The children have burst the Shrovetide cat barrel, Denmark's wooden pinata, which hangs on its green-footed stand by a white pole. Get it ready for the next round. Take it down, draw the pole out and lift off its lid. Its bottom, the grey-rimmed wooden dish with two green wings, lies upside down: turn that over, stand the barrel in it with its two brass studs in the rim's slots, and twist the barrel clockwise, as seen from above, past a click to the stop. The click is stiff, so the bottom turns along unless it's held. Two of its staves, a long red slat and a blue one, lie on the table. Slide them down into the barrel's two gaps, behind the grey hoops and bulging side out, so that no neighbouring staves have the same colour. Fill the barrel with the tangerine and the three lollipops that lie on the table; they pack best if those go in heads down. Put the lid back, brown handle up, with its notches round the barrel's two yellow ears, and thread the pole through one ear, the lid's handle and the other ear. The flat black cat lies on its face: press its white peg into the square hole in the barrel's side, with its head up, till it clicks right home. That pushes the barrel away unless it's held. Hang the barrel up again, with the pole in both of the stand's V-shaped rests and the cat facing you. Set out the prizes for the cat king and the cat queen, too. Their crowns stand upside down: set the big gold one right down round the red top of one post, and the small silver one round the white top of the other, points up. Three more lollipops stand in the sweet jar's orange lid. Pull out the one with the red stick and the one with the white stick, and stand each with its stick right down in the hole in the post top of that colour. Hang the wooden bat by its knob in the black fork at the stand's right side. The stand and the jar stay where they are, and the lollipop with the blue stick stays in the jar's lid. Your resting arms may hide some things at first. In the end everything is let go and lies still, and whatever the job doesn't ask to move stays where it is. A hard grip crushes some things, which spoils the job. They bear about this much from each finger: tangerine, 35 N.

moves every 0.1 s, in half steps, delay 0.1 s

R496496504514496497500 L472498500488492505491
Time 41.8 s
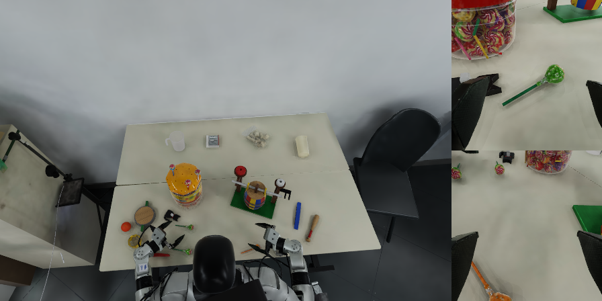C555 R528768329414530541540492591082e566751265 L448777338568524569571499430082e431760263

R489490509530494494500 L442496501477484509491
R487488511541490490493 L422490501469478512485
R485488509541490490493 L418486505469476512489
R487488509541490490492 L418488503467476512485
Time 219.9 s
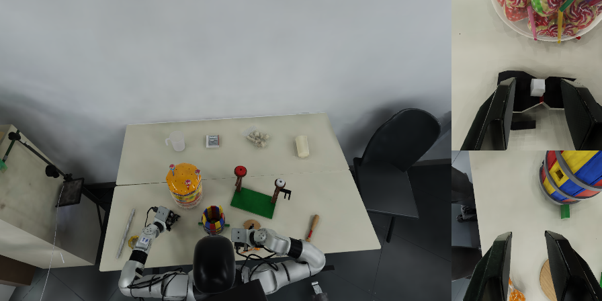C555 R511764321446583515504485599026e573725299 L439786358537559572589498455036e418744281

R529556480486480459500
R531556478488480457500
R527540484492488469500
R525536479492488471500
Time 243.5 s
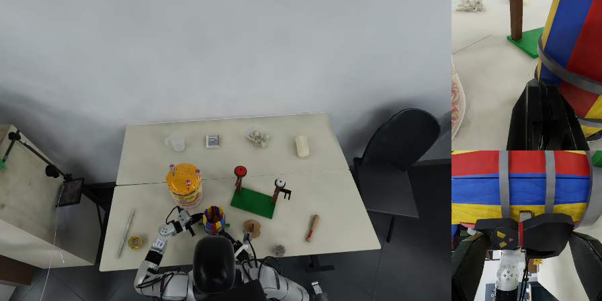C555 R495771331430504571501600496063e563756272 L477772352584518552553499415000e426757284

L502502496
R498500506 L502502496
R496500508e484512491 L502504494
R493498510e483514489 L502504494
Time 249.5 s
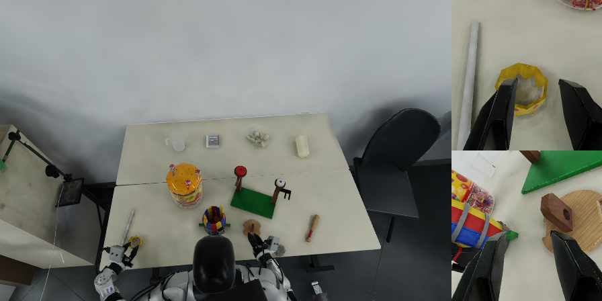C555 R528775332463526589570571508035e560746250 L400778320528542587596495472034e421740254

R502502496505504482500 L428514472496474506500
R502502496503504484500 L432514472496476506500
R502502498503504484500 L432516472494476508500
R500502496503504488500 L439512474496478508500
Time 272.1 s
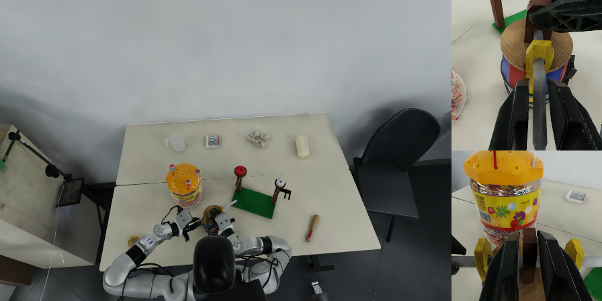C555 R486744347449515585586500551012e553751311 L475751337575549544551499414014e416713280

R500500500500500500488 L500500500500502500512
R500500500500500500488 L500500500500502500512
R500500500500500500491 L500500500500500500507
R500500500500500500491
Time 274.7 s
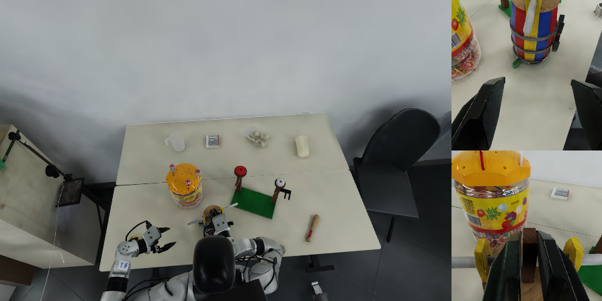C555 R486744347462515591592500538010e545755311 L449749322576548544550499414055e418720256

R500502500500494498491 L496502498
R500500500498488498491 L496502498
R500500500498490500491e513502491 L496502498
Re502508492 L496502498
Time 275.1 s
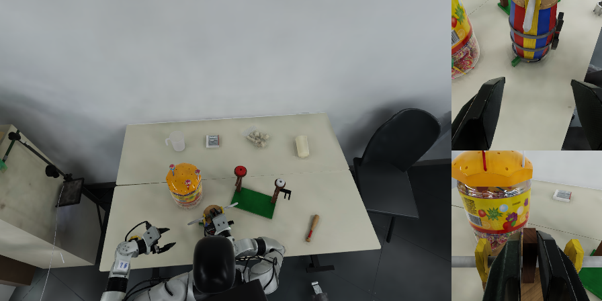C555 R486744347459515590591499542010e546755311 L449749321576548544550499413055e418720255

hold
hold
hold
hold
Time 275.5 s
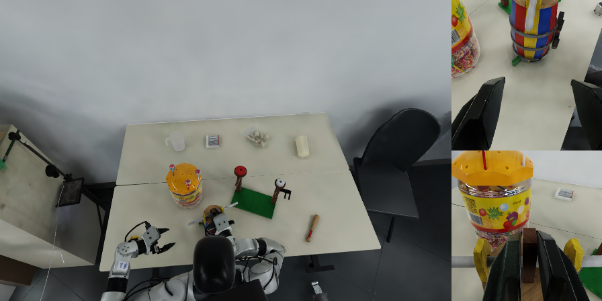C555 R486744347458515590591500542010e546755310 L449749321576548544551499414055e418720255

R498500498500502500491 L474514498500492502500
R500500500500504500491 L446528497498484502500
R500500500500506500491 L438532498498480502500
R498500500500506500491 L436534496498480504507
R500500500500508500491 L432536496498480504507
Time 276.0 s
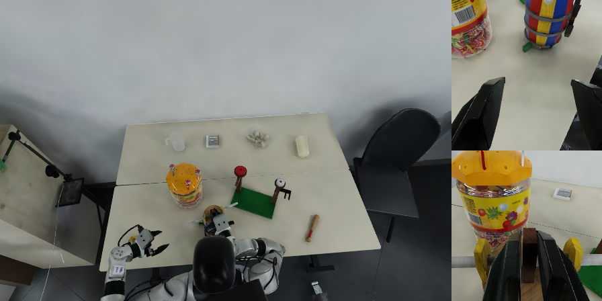C555 R486744347461516591592500540010e545756310 L439754321570550551560498420058e419721253

R500500500500508500491 L436534496498482504500
R500488502e476508503 L434536496498480504500
R500476502e471502508 L432536496498480504500
R502470504 L436534496498480504500
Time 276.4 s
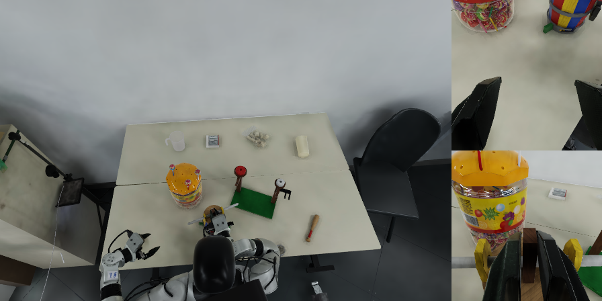C555 R486743347464517592593499537010e542756311 L427760320562552559570498429062e419724253

R514464509502504502491 L434536496498480504507
R525458512504508504491 L432536494498480504507
R529458512504508504491 L436536494496480502500
R545466515506508506491 L436536494496480502505
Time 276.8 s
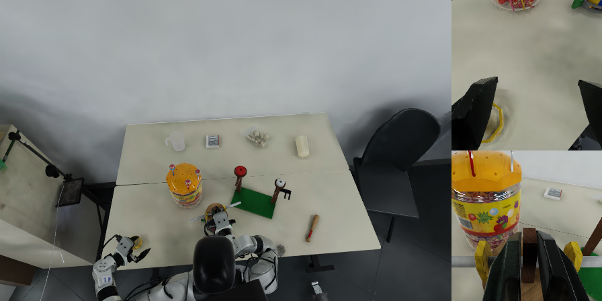C555 R490740349466517593594497535010e541756312 L415766319553553566579499439068e418727254

R533474510504506506491 L458524496496488502500
R516480503504504506491 L480512497
R500484500504500506491
R498486500504500506491 L502498504
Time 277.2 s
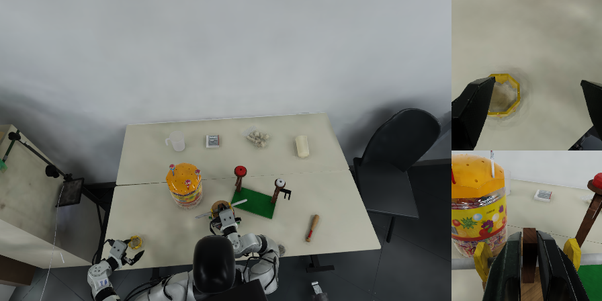C555 R495738350469517594595497532010e543756311 L410770318548554569583497444072e418729255

R496486498504500506491 L502498504
R498484500504502506491 L502498504
R500486502504502504491 L504496504
R500490502 L502498504
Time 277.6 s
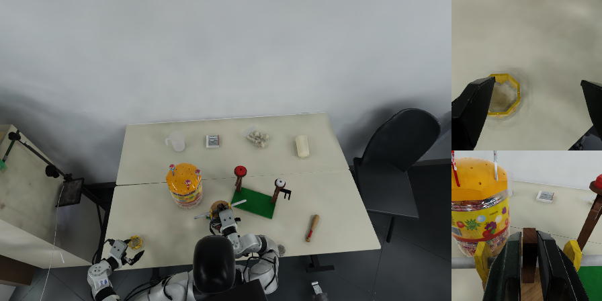C555 R494737350468516594595499532010e543756312 L410770318548555568582498443072e418729256

R500494500 Le502508498
hold
hold
L500502496
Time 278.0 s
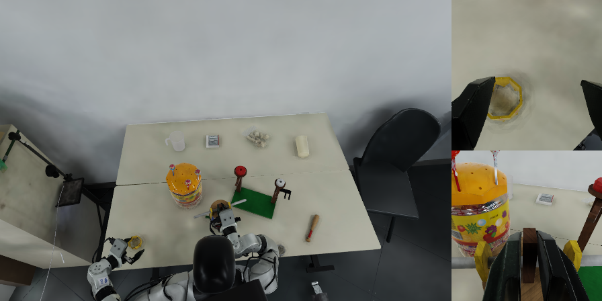C555 R494736350468515594595499532010e543755312 L409770319548555568582498443072e418730256

hold
hold
hold
hold
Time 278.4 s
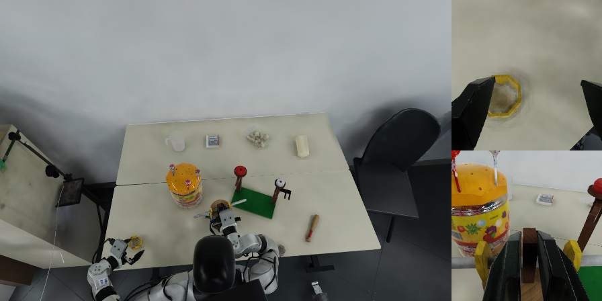C555 R494736350468514594595499532010e543755312 L410770319548555568582498443072e418730256

hold
hold
hold
hold
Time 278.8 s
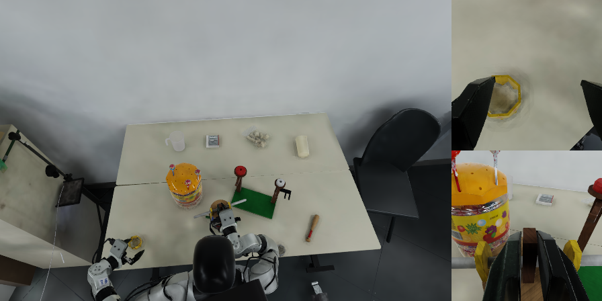C555 R494736350468515594595499532010e543755312 L410770319548555568582498443072e418730256

hold
R522500505498506500491 L472514498500492502500
R541498510498512500491 L446528497498484504500
R547496511496514500491 L434536492496480504500
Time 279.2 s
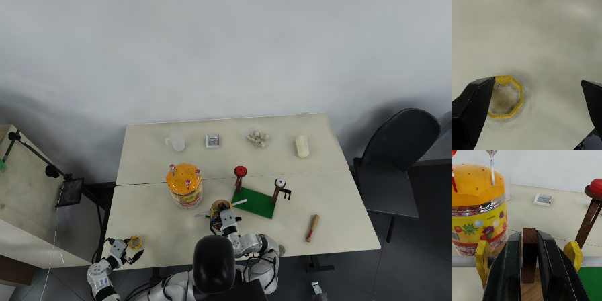C555 R497736351472514595596498529010e546754312 L406771320546554571584500446072e418731257

R555496511496516500491 L459530488494486502500
R565496512494518502491 L481516489494494502500
R571494514494522504491 L496508492
R577490521496526504491 L498504496
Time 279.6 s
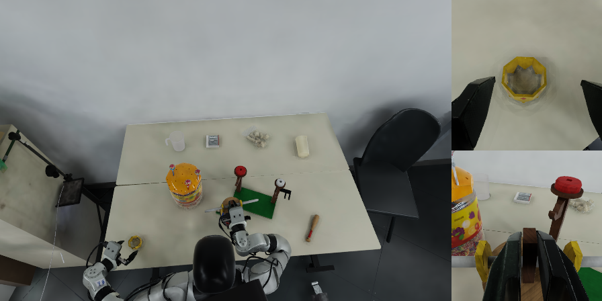C555 R509735353483516597598497518010e555749310 L401774319541556572587499451072e417734259

R559490519498522502491 L498504498
R561490522500526502491 L498502498
R570492528498532502491
R565492526498528502491
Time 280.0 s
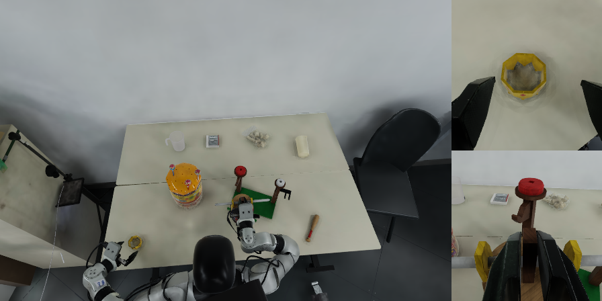C555 R520734357497516599600497503010e562743308 L401775318541557571587498451072e417734259

R564490528498534502491
R566488530498540502491
R554488537496538504491e517308515
R529504526494528508491
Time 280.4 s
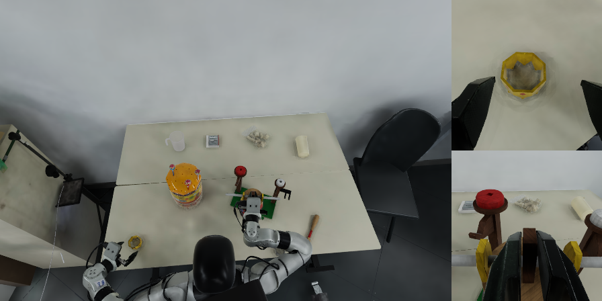C555 R528727362514512598599495486010e567727308 L401774318541557571587498451072e417734259

R527536512486522507491
R524556501482522501491e461408514
R515514511496530500491e335316546
R538516528496538500491e358360538
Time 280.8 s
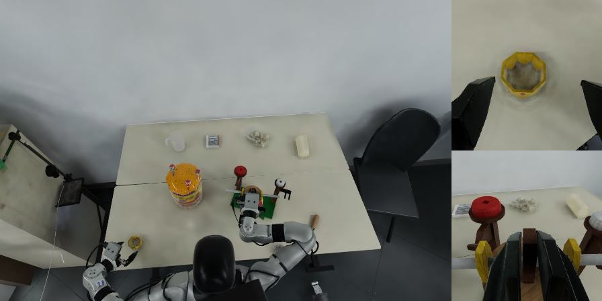C555 R523726363514514598599501485010e560706313 L401774318541557571587499451072e417734259

R578536545490550493491
R611512557502554494491
R565516550500526502491
R518498535504506500491
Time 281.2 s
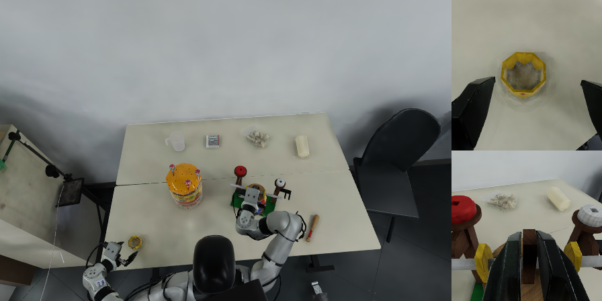C555 R534734369535520591594495465010e549696317 L401774318541557571587499451072e417734259

R503498522506502500491
R503506514506502500491
R507508512506504500491e514530509
R505502512508502500491e516530507
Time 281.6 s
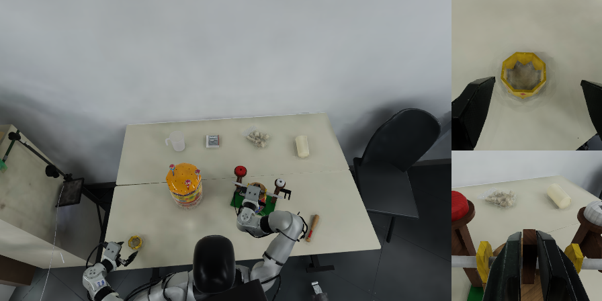C555 R534736371534520592594496466010e551700318 L401774318541557571587499451072e417734259

R504502508506502498491
R500506506
R502508506
R504512506
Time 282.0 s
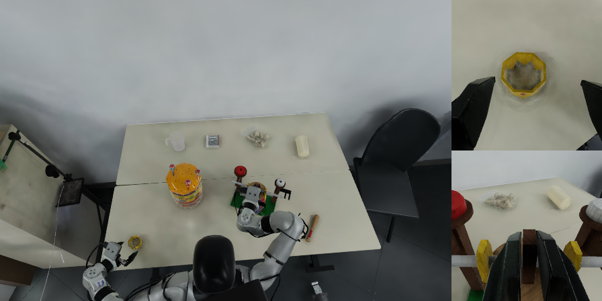C555 R534738372535518592594496465010e552703319 L401774318541557571587499451072e417734259

R504514504
R504514504
R504512502e506516502
R504510502e506514500
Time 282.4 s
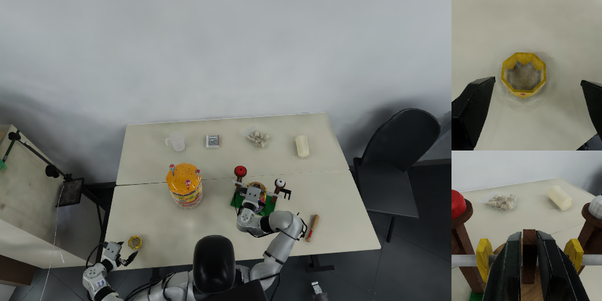C555 R534738372535517592593498465010e552704320 L401774318541557571587499451072e417734259

R504510502
R504508502
R504508502
R504510502
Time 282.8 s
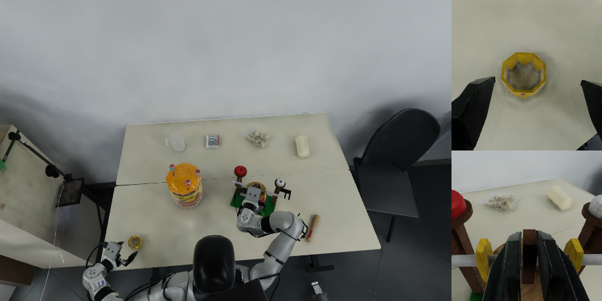C555 R534738372535516592593498465010e553705320 L401774318541557571587499451072e417734259

R504508500
R504508500
R504506498
R504506500
R504506498
R502506498
R502506498
R504506500
R504506498
R504506498
R504506498
R504506498 L508496500500502498500
R504506500 L516492501502504498500
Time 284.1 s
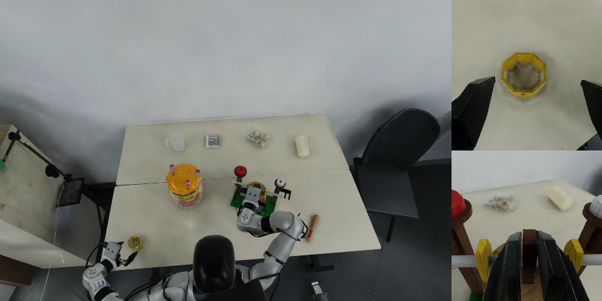C555 R534738373535516592593498465010e553706320 L401774318541557571587498451072e417733258

R504506500 L520490503502506498500
R504506498 L520488505502506500500
R504506498 L516490503
R504506498 L518490503502504500500
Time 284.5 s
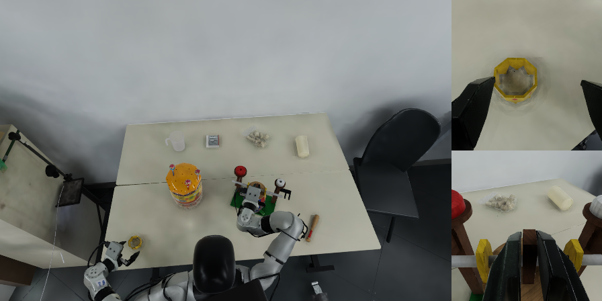C555 R534738373535516592593498465010e553706320 L404773318544557570585498448072e417732257

R504506498 L518490505502506498500
R504506498 L512492505
R504506498 L506496502
R504506498
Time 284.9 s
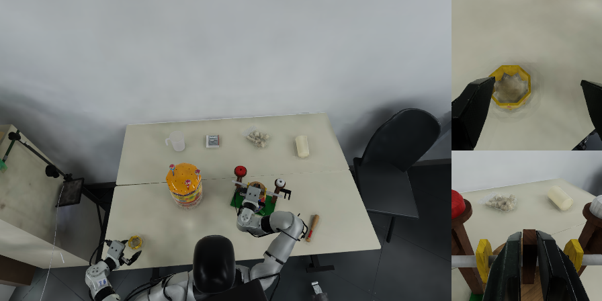C555 R534738373535516592593498465010e553706320 L406771318545556569584499446072e418731257

R504506498
R504506498
R504506498
R504506498
R504506498
R504506498
R504506498
R504506498
R504506498
R504506498
R504504498
R504504500498502500520 L486518505500496502500
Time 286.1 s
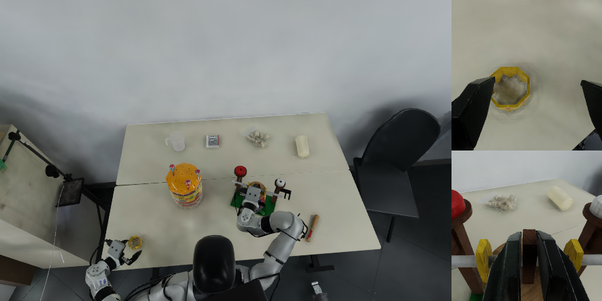C555 R534738373535516592594498465010e553706320 L406771319546556569584498446072e417732258

R504504500498502500520 L471538512500492502500
R487488475494492504514 L465550512496492504500
R475466454490482507500 L468556502492492504500
R467468446486478507500 L476550497490494503500
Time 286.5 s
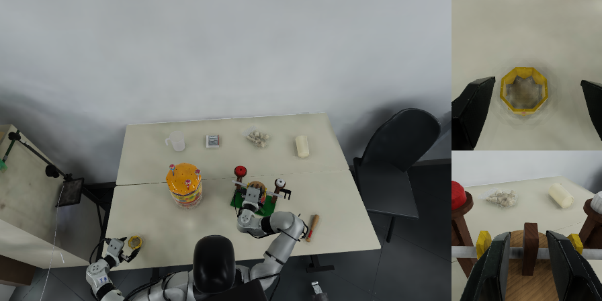C555 R532737369531520593595496469028e554704318 L402776322542555572586500449072e417736262

R459482446488472507500 L490550503492496502500
R449488445493466510500 L502556506492498502500
R443494451505460512500 L509552513
R434494458515454515500 L513546515
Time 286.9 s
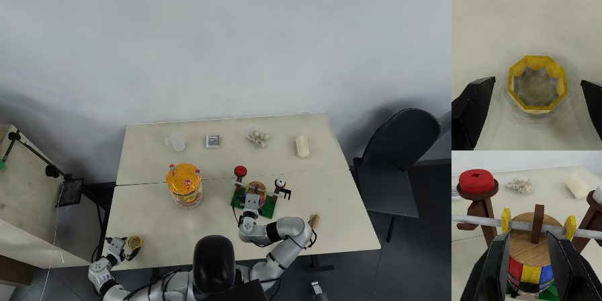C555 R525736360514528595599499486028e558702314 L401783325541556572587500451072e417741266

R434496462519454517500 L510532507
R436492462521456517500 L506520500
R436492462521456517500 L502512496
R438492460519456519500 L504508498
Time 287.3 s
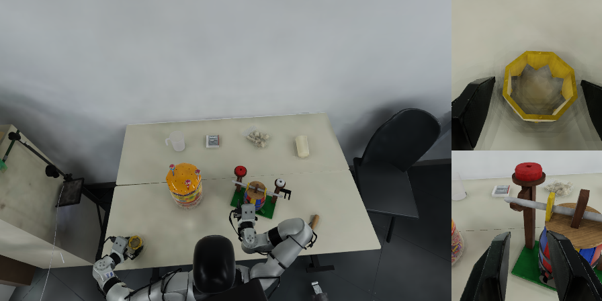C555 R515738353486520597599508512028e560708315 L402786326540558571587499451072e417743267

R442492461517456521500 L504508498
R444492461517458523500e518544495 L504506500
R452492463515460525500e519544491 L504506500
R456486465514462527500
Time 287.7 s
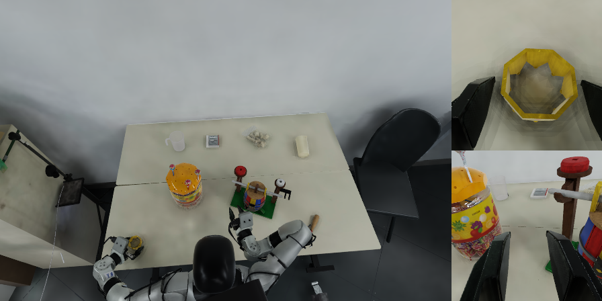C555 R506740346462512592591519536028e562715315 L402787326541558570587499451072e418743267

R462482470512464531507
R468490468506466532507
R478494469502468534507
R482494471498468536500
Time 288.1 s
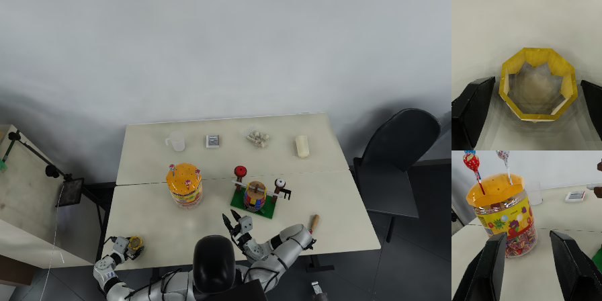C555 R500740341443500582578532554036e563721314 L402787326541558570587499451072e418743267

R488492471496470538507
R490494471494470540505
R494494472494472540507
R496494474494472540505
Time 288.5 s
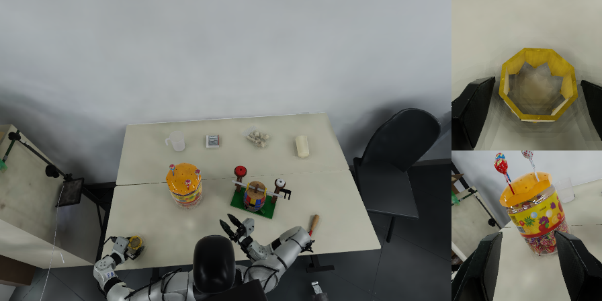C555 R498741336430489571558551564044e563726314 L402787326541558570587499451072e418743267

R497496476492472540507e496532498
R499498478490474537505e490532501
R501504484488478535507
R497500480490476537505
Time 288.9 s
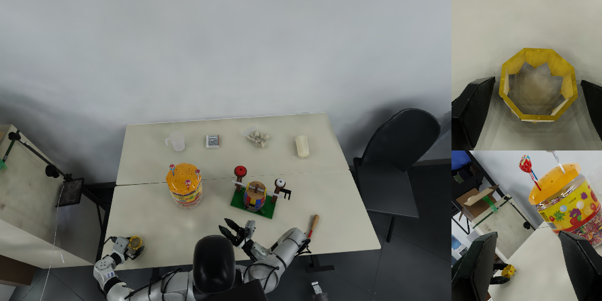C555 R495740330422474557530564571052e561732315 L402787326541558570587499451072e418743267

R503506484488478535507
R501504484488476535505
R499504482488476535507
R499506482486476533505
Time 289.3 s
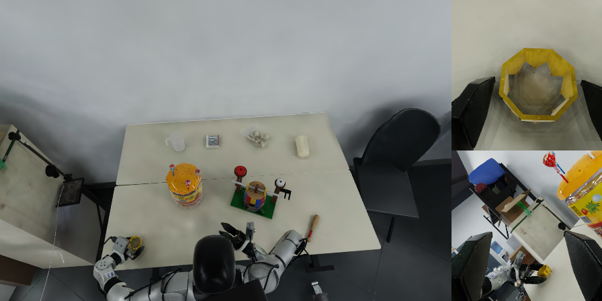C555 R495741327421461547504573568061e561738312 L402787326541558570587499451072e418743267

R497502480488474535507e540536432
R495494480494472538505
R493486488500480526500
R495484490503482522505
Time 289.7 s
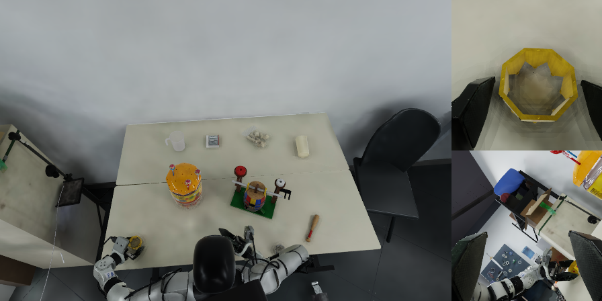C555 R495743323424449541480577560067e565745302 L402787326541558570587499451072e418743267

R495488486501482522500
R497496486497482524500
R497494488497482524505
R499496486497482524500
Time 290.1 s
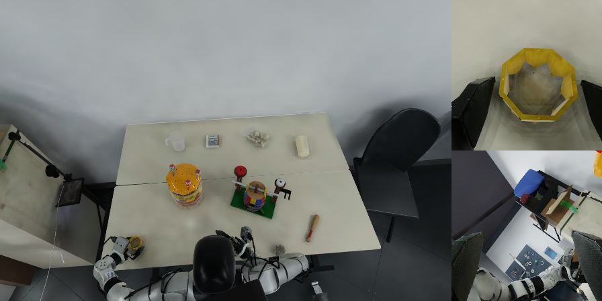C555 R494743321428440534464575556073e565750297 L402787326541558570587499451072e418743267

R499496486497482524500
R501496490499488516500
R502494496500494508500
R502494498
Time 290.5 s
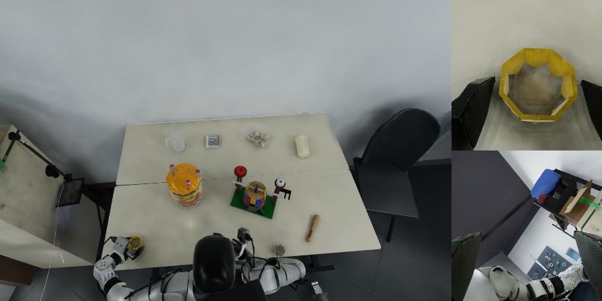C555 R493743319432433530452571552075e563754293 L402787326541558570587499451072e418743267

R502496498
R502496498
R502496498
R502496498
R502496498
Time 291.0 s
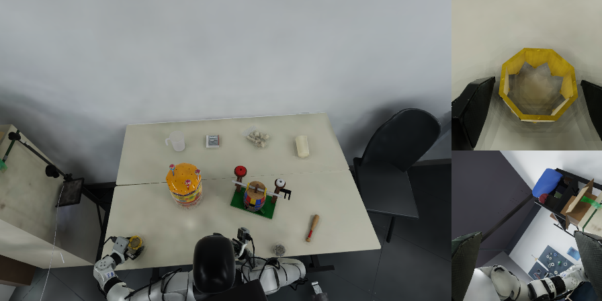C555 R493743319432433530452571551075e563754293 L402787326541558570587499451072e418743267

hold
hold
hold
hold
L500500500500500500460
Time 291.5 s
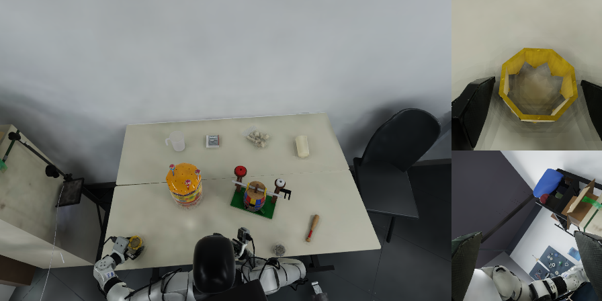C555 R493742319433432530452571551075e563753293 L402787326541558570587499451072e418743267

L500500500500500500460
L500500500500500500460
L500500500500500500460
L500500500500500500460
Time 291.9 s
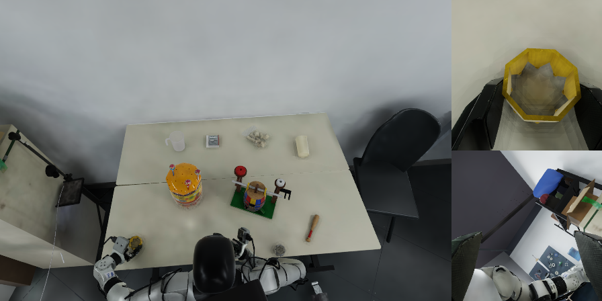C555 R493742319433432530452571551075e563753293 L402787326541558570587499451052e418743267

L500500498500500500460
L502458498502500500490
L506418498504502500490
L532408508516510493490
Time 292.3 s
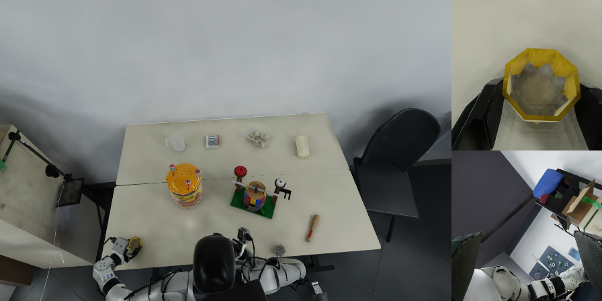C555 R493742319433432530452571551075e563753293 L402784323540561569587497451052e417741265

L555414523533518490490
L569432516541520488490
L574446504541522486490
L576448504543524486490
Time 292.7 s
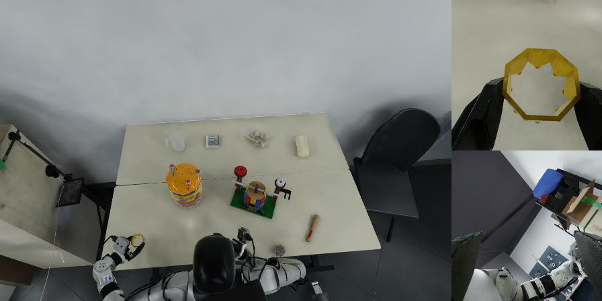C555 R493742319433432530452571551075e563753293 L413772325551544574581503442052e418737259

L576450504541524488490
L576452500541526488490
L576452500541526488490
L576456498539526488490
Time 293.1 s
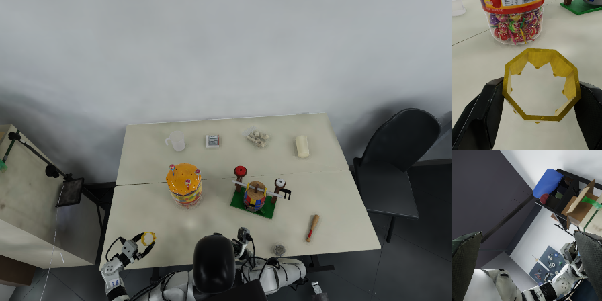C555 R493742319433432530452571551075e563753293 L426765326564522574573513433052e421742256

L578458495537526488490
L580458495537526486490
L579458493539526486490
L579460493537526486490
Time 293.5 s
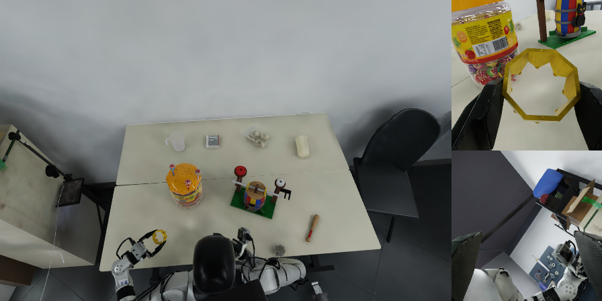C555 R493742319433432530452571551075e563753293 L439758325576500566564523427052e424748256

L579462491537526488490
L581464491537526490490
L581466491537526490490
L581466489535526488490
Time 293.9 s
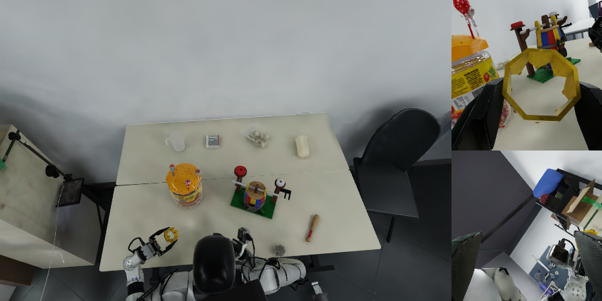C555 R493742319433432530452571551075e563753293 L452751325583480552555536425052e427755259

L581466489535528488490
L581466487535528488490
L581466487537528490490
L581468487537526490490
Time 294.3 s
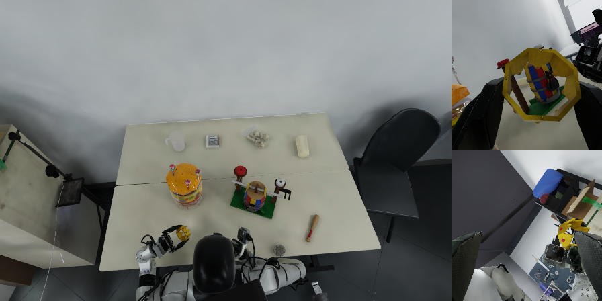C555 R493742319433432530452571551075e563753293 L465744324587464533548549427052e432761266

L581468487537526490490e523526551
L577470486533526490490e523520551
L567474488527522492490
L555480491521518491490
